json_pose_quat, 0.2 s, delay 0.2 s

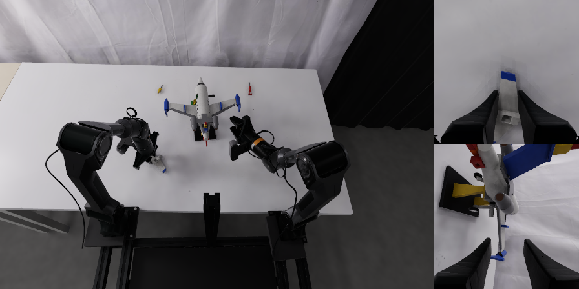R 331 -100 155, 79 57 -24, 23 9 97, 43. L 252 229 14, 0 0 -100, 94 -34 0, 25. Camera -191 -29 918, 49 -1 -87, 2 -100 2
{"right": {"position": [0.331, -0.100, 0.155], "rotation": [0.265, 0.378, 0.689, 0.558], "gripper": 0.043}, "left": {"position": [0.252, 0.229, 0.014], "rotation": [0.000, -0.819, -0.574, 0.000], "gripper": 0.025}}

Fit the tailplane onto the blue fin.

{"right": {"position": [0.368, -0.064, 0.220], "rotation": [0.221, 0.461, 0.674, 0.534]}, "left": {"position": [0.235, 0.244, 0.081], "rotation": [-0.036, -0.807, -0.589, -0.025], "gripper": 0.000}}
